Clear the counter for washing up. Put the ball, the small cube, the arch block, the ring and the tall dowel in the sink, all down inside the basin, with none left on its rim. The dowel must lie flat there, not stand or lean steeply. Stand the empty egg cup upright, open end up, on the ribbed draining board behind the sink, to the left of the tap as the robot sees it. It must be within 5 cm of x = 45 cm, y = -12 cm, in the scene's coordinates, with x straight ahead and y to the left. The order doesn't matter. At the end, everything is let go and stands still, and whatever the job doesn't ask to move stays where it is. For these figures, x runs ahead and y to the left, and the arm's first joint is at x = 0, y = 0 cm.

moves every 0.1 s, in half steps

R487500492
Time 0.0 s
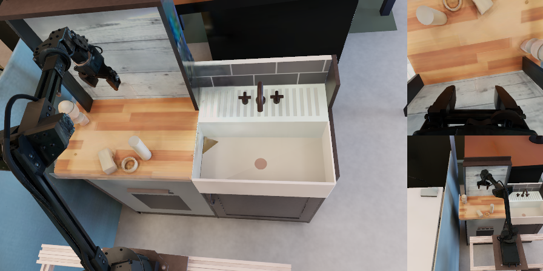C561 R419638356502599510403500525056

R474498483504500501500
R450500472506494499500
R427502465507490495500
R392508474511484494500
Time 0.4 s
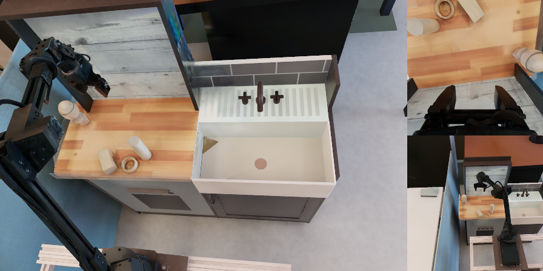C561 R413639352502599512403500523056

R369516485514480496500
R364522506511478494500
R366528522511480492500
R404544525505488493500
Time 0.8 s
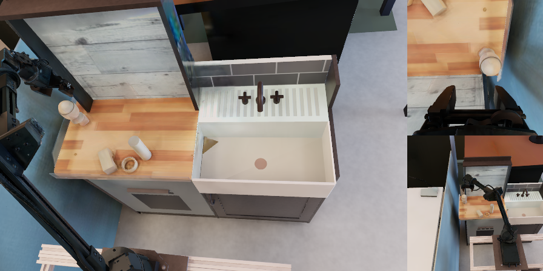C561 R387640356502597524400500509056

R440552520501492496500
R475552509
R496548503
R502530498
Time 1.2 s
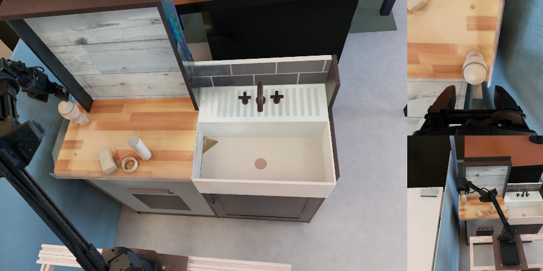C561 R381647358502597524400501506056

R504514499
R504508499
R504506499
R504506499
R502506500
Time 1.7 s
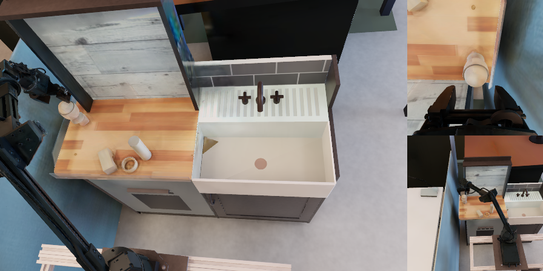C561 R381648357503597524400501506056

hold
hold
hold
hold
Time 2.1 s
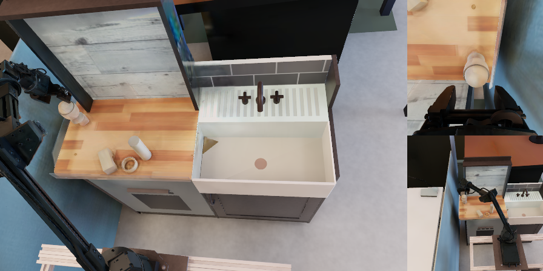C561 R381648357503597524400502507056

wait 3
R498516498
R497532496500504498500
R499526496
R500524498
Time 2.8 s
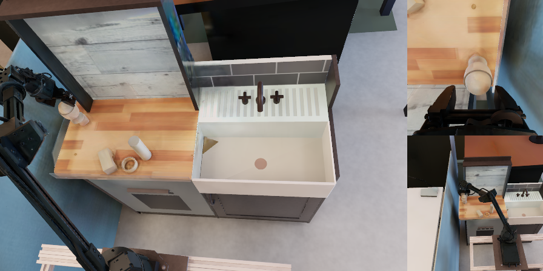C561 R382653358505597524400502510056

R498522498
R497524496
R497520496
R497516496500498500500
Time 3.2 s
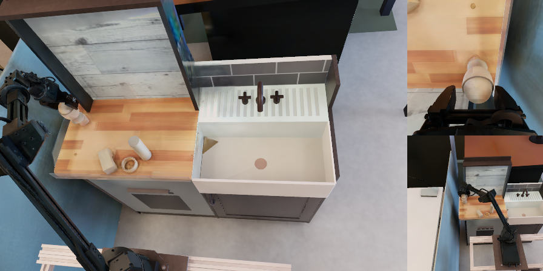C561 R382657358504597524400502510056

R498512498
R498514498
R498514498
R498510498498498500500
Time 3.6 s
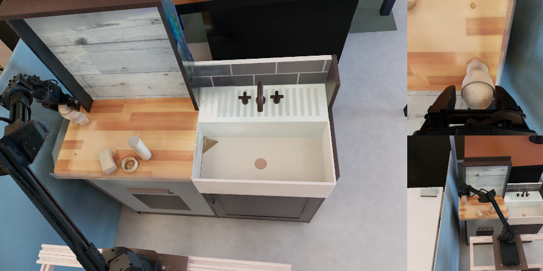C561 R382659358504597524400502509056

R498506498
R496502499500498502481
R496500499500498502481
R497500496498500500489
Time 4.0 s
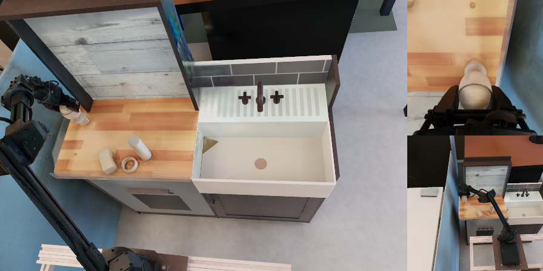C561 R382660358504597524400502509047

R497500496498500500491
R497498496500500500491
R498498498500500500491
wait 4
R496480503
R497460504502502502490
R514452496500502502490
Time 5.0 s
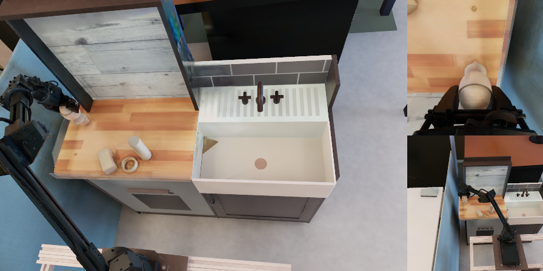C561 R382659357505597523400503509047

R529446490499500504490
R556436478501498504490
R572440468
R595442459503502506490
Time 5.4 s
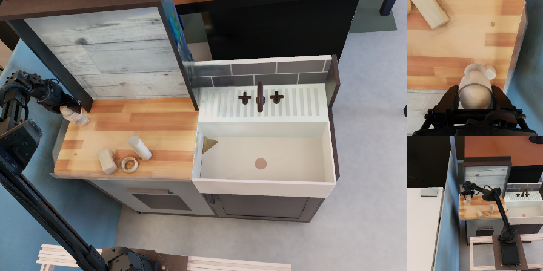C561 R391651349505598520400504505047

R607442453503502508490
R616446450503504506490
R621450456504504503490
R623456457504506503490
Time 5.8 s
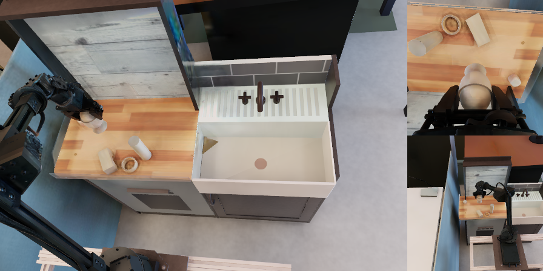C561 R410644340503598519400503502047

R626460461504508503490
R631462468504508501490
R634468474504510499490
R639474483504512499490
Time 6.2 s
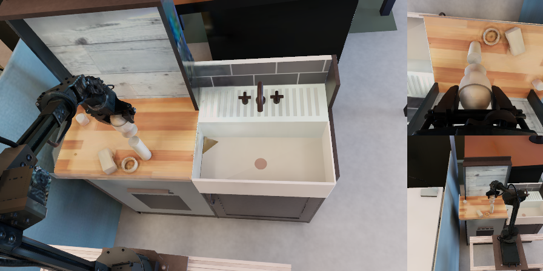C561 R435639332504598519400504501047

R642480489504512499490
R646488503504512499490
R647498511504512499490
R639514532504512499490
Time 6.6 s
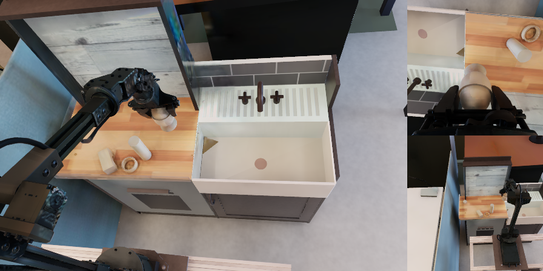C561 R457636332505598522400505501047

R633530547502512500490
R615552561500510502490
R598568570503510504490
R573586575503506506490
